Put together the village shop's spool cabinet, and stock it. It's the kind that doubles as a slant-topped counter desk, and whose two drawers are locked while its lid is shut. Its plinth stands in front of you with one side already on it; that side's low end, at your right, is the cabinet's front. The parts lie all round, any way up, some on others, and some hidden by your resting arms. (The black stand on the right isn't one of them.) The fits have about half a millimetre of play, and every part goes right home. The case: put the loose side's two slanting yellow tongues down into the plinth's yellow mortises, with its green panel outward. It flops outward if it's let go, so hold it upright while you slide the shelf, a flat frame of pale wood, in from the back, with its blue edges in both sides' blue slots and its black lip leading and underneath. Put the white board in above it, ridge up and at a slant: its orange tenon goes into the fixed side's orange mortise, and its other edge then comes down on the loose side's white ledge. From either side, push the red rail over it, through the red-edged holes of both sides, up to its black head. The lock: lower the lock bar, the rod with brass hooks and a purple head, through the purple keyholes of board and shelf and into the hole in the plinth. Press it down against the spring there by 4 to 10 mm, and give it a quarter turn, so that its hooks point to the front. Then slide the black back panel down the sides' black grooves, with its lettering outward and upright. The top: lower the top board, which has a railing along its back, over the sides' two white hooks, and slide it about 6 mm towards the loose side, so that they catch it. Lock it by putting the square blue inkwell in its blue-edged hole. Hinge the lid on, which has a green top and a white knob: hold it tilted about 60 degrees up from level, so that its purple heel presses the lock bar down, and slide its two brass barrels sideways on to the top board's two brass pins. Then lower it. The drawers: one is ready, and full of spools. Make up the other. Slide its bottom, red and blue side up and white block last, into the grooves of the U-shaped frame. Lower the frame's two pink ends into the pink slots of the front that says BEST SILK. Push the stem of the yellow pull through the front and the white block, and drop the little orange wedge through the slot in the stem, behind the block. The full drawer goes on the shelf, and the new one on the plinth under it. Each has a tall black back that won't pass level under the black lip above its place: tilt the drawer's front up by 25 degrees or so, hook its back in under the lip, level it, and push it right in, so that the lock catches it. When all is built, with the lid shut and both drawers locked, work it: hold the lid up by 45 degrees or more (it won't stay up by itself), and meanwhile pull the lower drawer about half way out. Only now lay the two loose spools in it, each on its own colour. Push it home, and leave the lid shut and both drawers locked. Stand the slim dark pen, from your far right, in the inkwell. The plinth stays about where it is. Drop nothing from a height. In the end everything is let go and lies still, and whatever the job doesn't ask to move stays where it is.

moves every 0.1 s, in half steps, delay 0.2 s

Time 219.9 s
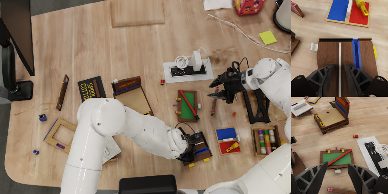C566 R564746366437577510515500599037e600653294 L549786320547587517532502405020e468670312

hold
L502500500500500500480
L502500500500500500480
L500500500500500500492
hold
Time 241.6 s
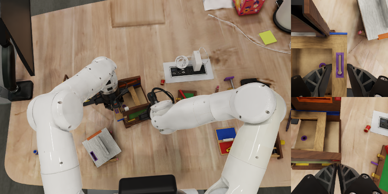C566 R504765354482587546593499537000e571655314 L465771359505599484407499463027e441657310

R494498500 L541500513
R494498500 L537500510
R494498500 L526500506
R494498500 L516500503
R494498500 L514500501
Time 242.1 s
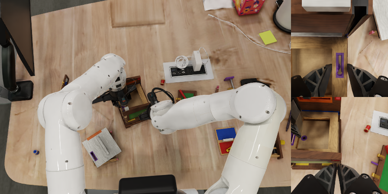C566 R504765354482587546593499537000e571655314 L472771362505599484407499463026e446660312

R494498500 L514500501
R494498500 L514500501
R494498500 L514500501
R494498500 L514500501
R494498500 L514500501
R494498500 L514500501
R494498500 L514500501
R494498500 L514500501
R494498500 L514500501
R494498500 L514500501
R496498500500500500522 L512500501
R498498500500500500522 L512500501
R502500500500500500516 L514500503
R506502500 L512500505
R510484493 L510500505
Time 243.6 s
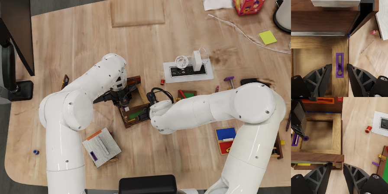C566 R503765354481587546593500538021e571655314 L473771362505599484407499463026e447660312

R515468483 L508500503
R513458477 L508500503
R512454477 L508500503
R509472487 L508500503
R506490496 L508500503
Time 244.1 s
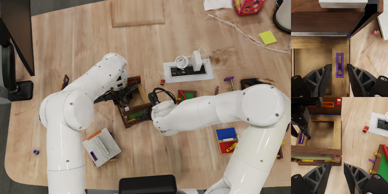C566 R505759351481587545593500537022e574652311 L473771362505599484407499463026e447661312

R504500496 L508500503
R504500496 L508500503
R504500498 L508500503
R504500498 L508500503
R504500498 L508500503
R504500498 L508500503
R504502498 L508500503
R504502498 L508500503
R504500498 L508500503
R504500498 L508500503
R504502498 L508500503
R502502498 L508500503
R502502498 L508500503
R504502498 L506500502500500500514
R504502498 L504500500500500500510
R502502498 L502500500500500500507
R502502498
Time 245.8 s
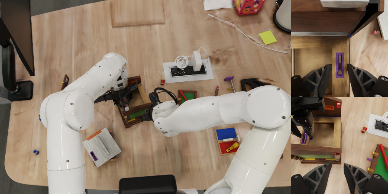C566 R505756350481587546593500537022e576650309 L473771362505599484407499463031e447661312

R502502498 L498484502
R504502498 L498466504
R504502498 L497444510
L497430512
L497430514
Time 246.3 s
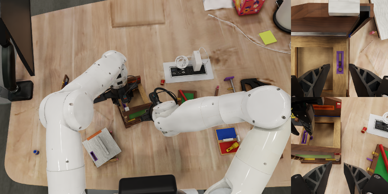C566 R505756350481587546593500537022e576650309 L473767363505598483407498463035e447659312

L497436516
L497464510e484488493
L500486506e486498497
hold
hold
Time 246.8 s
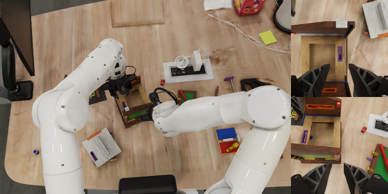C566 R505756349482587546593500537022e575650310 L473754365505599484407499463035e445653309

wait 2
R466508470485504479500 L460494491495468488500
R432516440471508456500 L421488485489436477500
R394514429474500460500 L389482487488422473500
R392518429478498469500e364556533 L393480485488422471500
R398522427487494485500e402566526 L395482483488422471500
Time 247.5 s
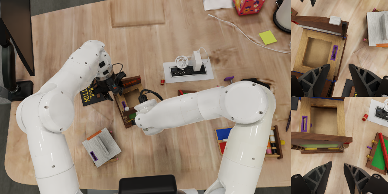C566 R499759341502594534593486533022e560650314 L464753363520596483422505438035e434653306

R393526425496492502500 L395482485488422471500
R403524424509484517500 L395482485486422471500
R401520426520478531500e460536503 L395480483486422471500
R412520426528474540500e470530502 L407484484490430473500
R418522427531472546500 L419484487492438475500
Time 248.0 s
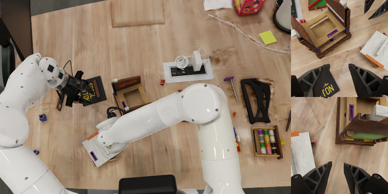C566 R477763327506595531591482538022e537659318 L441749360549587495475508403035e410652295

R440522442530474540500 L440486492495454482500
R455524453526478532500 L456490495497466488500
R467526478519486521500e445512482 L480494499498484494500
R477530490509490513500e459514487 L494496500
R486516505506494506500
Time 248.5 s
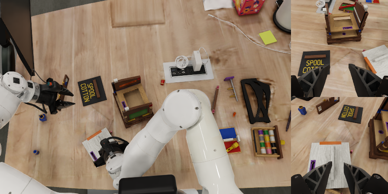C566 R457767313462575554583502555022e526665316 L423746357561577516525500403035e396655280

R496506502
hold
R496500500
R496500500
R496500500
R496500500
R496500500
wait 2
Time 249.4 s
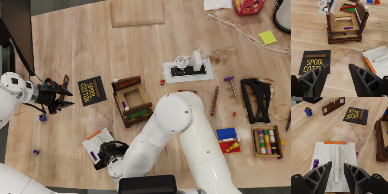C566 R455770313457572555581504558022e522667315 L422745358561577517526500403035e395655280

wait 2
R489520513
R478540529
R478544531
R480538527
R485528519
R491522513
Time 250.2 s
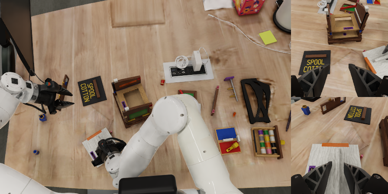C566 R451776318457572555581504558022e520671315 L422745358562577517526500403035e395655280

R496512506500500498478
R500504502500500498478
R500500500500502500490
R500500500500502500493
R500500500500500500493
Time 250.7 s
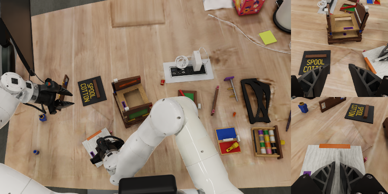C566 R449780321457572555581503558008e519675315 L422745358562577517526500403035e395655280

R500500500498500500493
hold
Re494494498
Re494494496
hold
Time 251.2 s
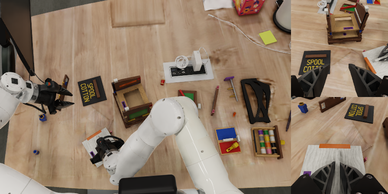C566 R449780321457572555581504558008e519675315 L422745358562577517526500403035e395655280

hold
hold
R502462500498502498493
R502426500496502496493
R499390508492504496493
R505376514488508493493
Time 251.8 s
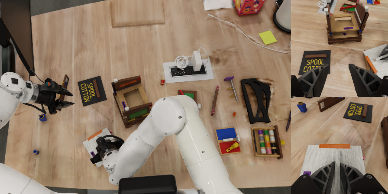C566 R450777320459574554582503557008e520670315 L422745358562577517526500403035e395655280

R506368524486508495493
R506368526486508495493
R519378543486510495493
R527386556488508495493
R547414581488510495493e584484501
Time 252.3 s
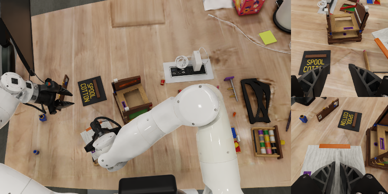C566 R453752322469583546585503553008e534654315 L422745358562577517526500403035e395655280

R556434594488510495493e580500505
R568466600484512493493
R568482602484512493493
R574498605485512491493
R574504603485512491493
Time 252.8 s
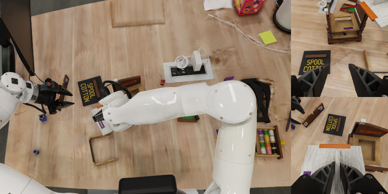C566 R465733340477590536588503548008e552650315 L422745358562577517526500403035e395655280

R570524597485512491493
R566540594485512491493
R542566571487510491493
R517584549488508493493
R501576522492504496493
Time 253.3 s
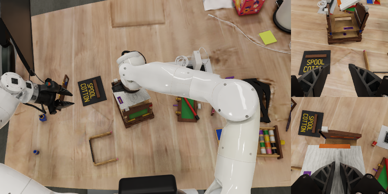C566 R483738366489597523592501540008e557656317 L422745358562577517526500403035e395655280

R499554516
R496526508
R500510504
hold
hold
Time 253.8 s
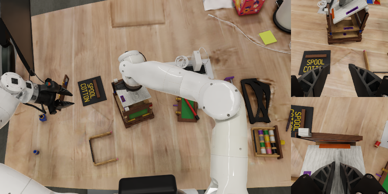C566 R484752372492598519593500537008e551665320 L422745358562577517526500403035e395655280

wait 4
R500504502502500500493
R498506504504500502493
R496508504504500502493
R498508504504500502493
R496506506504500502493e494490498
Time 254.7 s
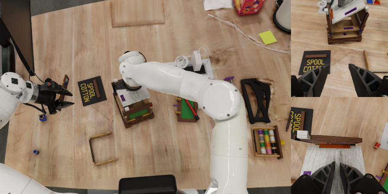C566 R484752373492597521593500537008e551665320 L422745358562577517526500403035e395655280

R496504506e490486497
R500500504
R500498504
R500498504
R500498504
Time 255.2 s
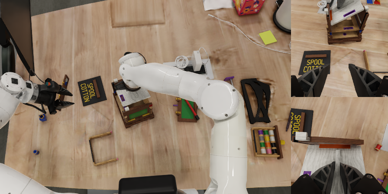C566 R483754374491597523593500537008e550664320 L422745358562577517526500403035e395655280

R500498504
R500498504
R500498504
R500498504
R500498504
R500498504
R500498504
R500498504
R500498504
R502494498
R504492492498500498493
R505490490494498498493
R503490492494498498493
R500492498
R498494500
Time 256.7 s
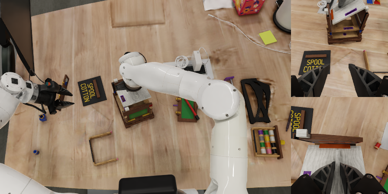C566 R484753372492597521593500538008e550663320 L422745358562577517526500403035e395655280

hold
hold
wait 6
R500506502502500500493
R498512504506502502493
R496512506506500502493
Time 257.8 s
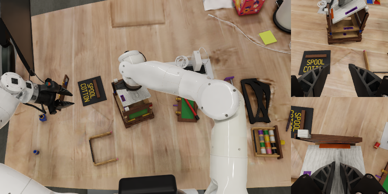C566 R484752373492598521593500537008e550663320 L422745357562577517526500403035e395655280

R497512508504500502493
R499506508
R502504506
R502502506
R502502506
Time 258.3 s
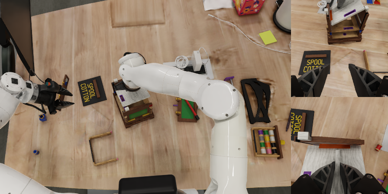C566 R483753373490597523593500538008e550664320 L422745357562577517526500403035e395655280

R502502506
R504502506
R504502506
R502502506
R502502506
R502502506
R504502506
R504502506
R502500506
R504498500500502498493
R506494494498502498493
R506492492496502498493
R504492492494500498493
R502494498
hold
